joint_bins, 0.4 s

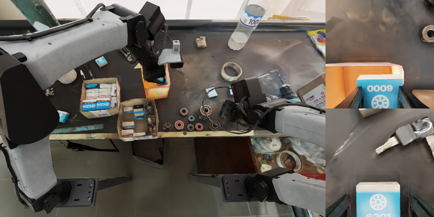R joints 14 80 30 -19 15 35, 262 -291 21, 39 -18 -90, -41 -91 0, 62. L joints -35 126 110 -58 19 47, 372 -15 113, 3 -41 -91, -99 -10 1, 37. Camera 52 -2 548, 41 -3 -91, -2 -100 2

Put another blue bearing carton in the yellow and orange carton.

127 127 128 128 127 128 108 128 126 126 131 127 128 249
